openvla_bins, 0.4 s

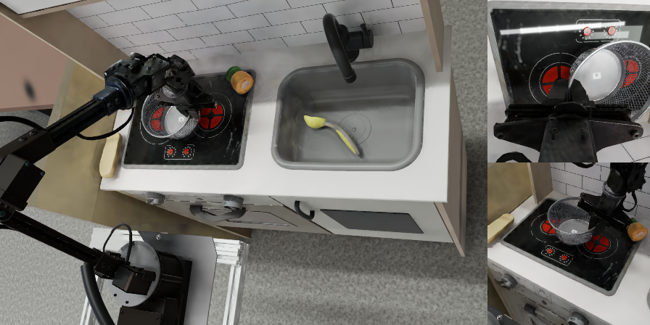R -89 -92 832, 20 27 94, -97 -8 23, 4. Camera 700, -45 -29 -84

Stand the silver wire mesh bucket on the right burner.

149 121 122 129 129 129 0
